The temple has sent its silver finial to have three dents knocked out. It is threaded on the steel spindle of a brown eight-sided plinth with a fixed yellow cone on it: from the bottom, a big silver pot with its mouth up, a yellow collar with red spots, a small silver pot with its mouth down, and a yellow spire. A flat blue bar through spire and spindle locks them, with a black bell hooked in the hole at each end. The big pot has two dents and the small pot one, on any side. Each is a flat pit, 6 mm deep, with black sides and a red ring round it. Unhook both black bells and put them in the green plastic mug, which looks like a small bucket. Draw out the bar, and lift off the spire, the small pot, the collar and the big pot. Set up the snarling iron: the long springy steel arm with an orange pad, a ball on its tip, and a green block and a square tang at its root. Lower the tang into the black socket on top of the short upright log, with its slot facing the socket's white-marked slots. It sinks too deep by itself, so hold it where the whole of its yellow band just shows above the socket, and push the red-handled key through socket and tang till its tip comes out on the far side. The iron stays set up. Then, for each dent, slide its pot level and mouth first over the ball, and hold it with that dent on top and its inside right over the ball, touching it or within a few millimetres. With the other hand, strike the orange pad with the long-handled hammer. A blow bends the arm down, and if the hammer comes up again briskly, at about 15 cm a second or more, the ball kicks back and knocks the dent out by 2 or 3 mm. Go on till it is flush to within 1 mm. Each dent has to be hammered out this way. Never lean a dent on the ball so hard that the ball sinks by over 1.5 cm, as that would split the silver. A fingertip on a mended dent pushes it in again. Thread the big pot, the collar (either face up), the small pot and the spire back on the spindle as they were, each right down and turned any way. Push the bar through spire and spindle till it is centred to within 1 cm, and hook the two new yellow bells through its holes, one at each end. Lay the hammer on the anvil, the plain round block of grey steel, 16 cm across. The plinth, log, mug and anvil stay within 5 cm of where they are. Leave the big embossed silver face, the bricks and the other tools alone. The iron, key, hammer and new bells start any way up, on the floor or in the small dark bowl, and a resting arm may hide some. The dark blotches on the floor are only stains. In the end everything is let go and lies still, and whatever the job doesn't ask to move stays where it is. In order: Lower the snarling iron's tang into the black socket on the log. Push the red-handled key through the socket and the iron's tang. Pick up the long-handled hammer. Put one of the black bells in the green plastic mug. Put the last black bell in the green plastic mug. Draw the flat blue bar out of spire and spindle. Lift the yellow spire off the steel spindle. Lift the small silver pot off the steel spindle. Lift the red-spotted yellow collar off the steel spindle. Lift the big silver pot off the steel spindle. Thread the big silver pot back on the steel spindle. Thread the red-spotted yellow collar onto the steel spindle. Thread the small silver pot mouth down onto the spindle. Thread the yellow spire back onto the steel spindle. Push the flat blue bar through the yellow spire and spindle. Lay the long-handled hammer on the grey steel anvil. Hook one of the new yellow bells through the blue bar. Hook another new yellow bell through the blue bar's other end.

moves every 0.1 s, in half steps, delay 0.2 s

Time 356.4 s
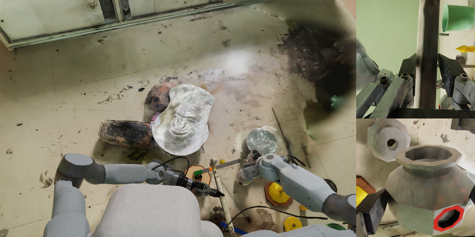C563 R592826364505593536471467590090e626698274 L550797315595498467501600499026e412741322

R504494514
R503496506
R503496506
R503496506
R503496506
R500498504
hold
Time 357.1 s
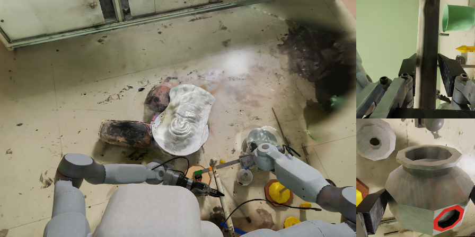C563 R593825367508594534473469591090e624700278 L550797315595498467501600499026e412741322

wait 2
R492500497 L502506500
R483498494502498500490 L502512500
R464500488 L502510498
R454502483 L500508498
R445506478
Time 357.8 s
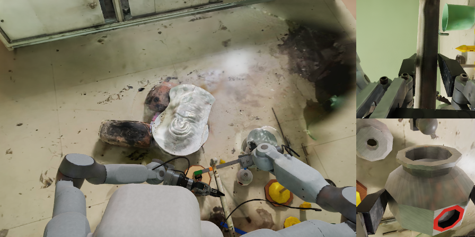C563 R591824367508593536473467591090e624700279 L550799315595498468501600499026e413741322

R445504478
R458506481
R468510486
R472514487
R474514487e496518498
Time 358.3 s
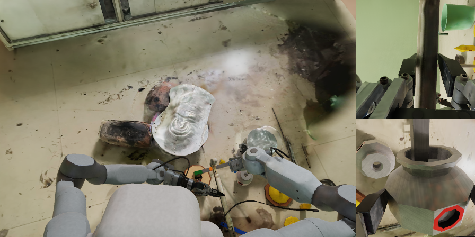C563 R581824364508593536473467590090e623702280 L550799315595498468501600499026e414742322

R478512486e498518496
R485506492
R487508493
R489512495
R489516493
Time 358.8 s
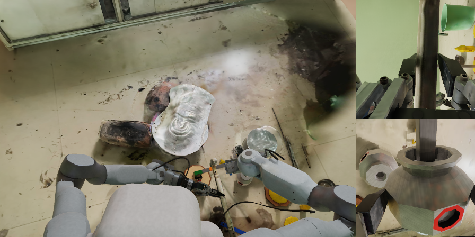C563 R577826363508593536473468591090e622705281 L550799315595498468501600499026e414742322

R491516495
R495512494
R497508494
R499506494
R499506494
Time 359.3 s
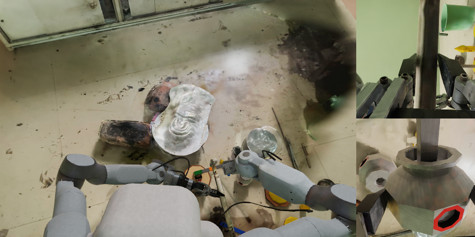C563 R575828363508593536472467590090e622706282 L550799315595498468501600499026e414742322

R500504496
hold
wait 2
L510554503
R498500498 L521608506
L511592505
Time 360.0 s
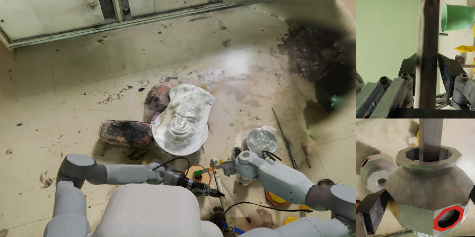C563 R575829362508593536472468591090e622707282 L551801315594497467503600499026e415743322

L495542511
L471412507
L449310496
L480376500501502494490
L527500491501504490490
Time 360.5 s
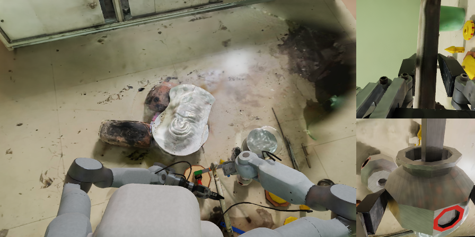C563 R575829362508593535472468591090e621707282 L547799316595502469497600499026e420746320

R500502500 L529620491e581568471
R500504500 L517654512501498506490
Re501510492 L510594521500496504490
Re501508492 L500534516
L470408503
